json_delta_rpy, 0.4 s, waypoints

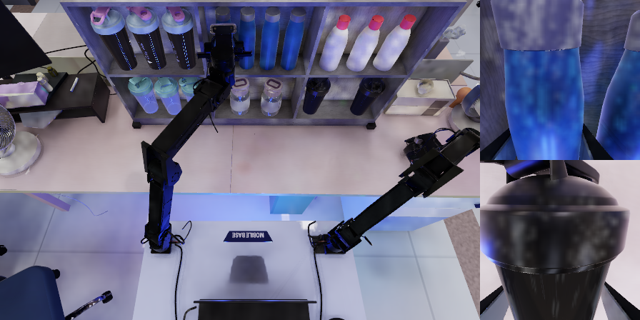R 308 -711 42, 20 -10 -97, 17 -98 14, 86. L 572 80 411, 100 4 0, 4 -100 0, 51. Camera -162 25 952, 47 1 -88, 0 -100 -1

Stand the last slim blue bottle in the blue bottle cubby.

{"right": {"position": {"x": 1.9, "y": 0.4, "z": -1.5}, "rotation": {"roll": 0.1, "pitch": -0.2, "yaw": -0.3}, "grip": 1.00}, "left": {"position": {"x": 1.3, "y": 0.6, "z": -1.5}, "rotation": {"roll": 0.0, "pitch": -0.1, "yaw": 0.2}, "grip": 0.12}}
